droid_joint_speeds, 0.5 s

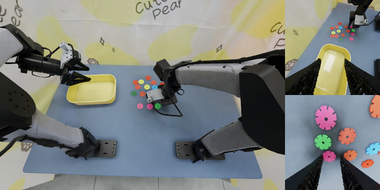R joints 30 96 51 -42 -1 -76, 234 -95 15, 2 3 -100, 97 25 3, 44. L joints 31 96 76 -81 47 105, 285 259 174, 24 -70 -67, -94 -34 1, 60. Camera -9 7 561, 45 2 -89, 2 -100 -1

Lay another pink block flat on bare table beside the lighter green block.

[0.01, -0.50, 0.13, -0.18, -0.20, 1.18, 0.25, 0.00, 0.00, 0.00, 0.00, 0.00, 0.00, 0.37]
